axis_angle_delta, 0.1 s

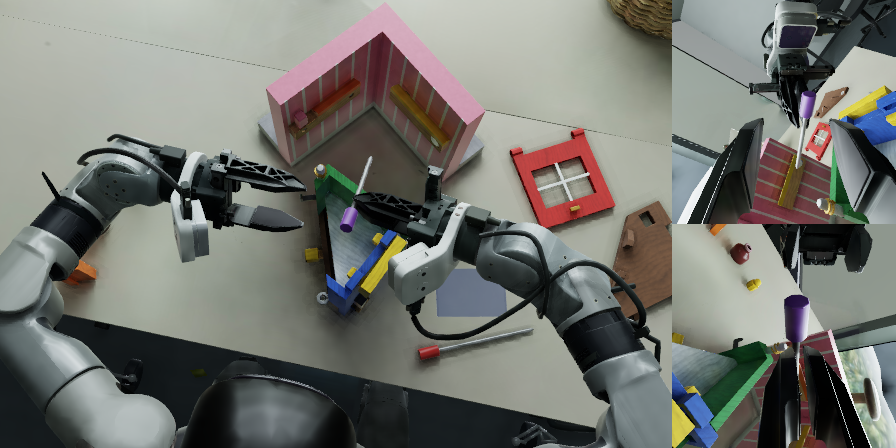R 289 -18 217, 20 93 -30, 51 16 85, 4. L 262 49 245, -2 -100 2, -53 -1 -85, 44. Camera 77 -32 936, 25 5 -97, 20 -98 0

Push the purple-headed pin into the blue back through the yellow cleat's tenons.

right position: 0.2 1.1 0.9; rotation: 0.93 0.21 -0.31 4.5; gripper: 0.0
left position: 0.0 0.0 0.0; rotation: 0.00 0.30 -0.95 0.1; gripper: 4.5
